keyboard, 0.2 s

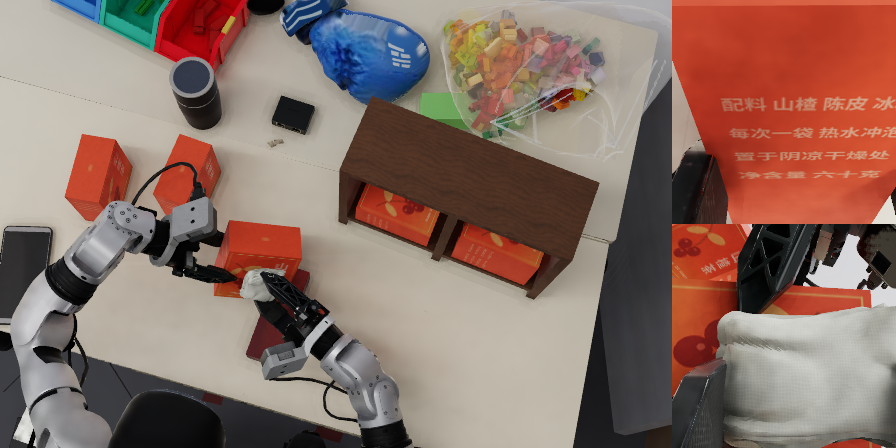R -94 1227 281, -76 -3 65, 24 -94 25, 57. L -145 1255 327, 81 58 -12, 7 -30 -95, 49. Camera 1392, 0 96 29, 100 0 0

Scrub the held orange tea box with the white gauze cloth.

R> a1 r1 s1 x40 L> x42
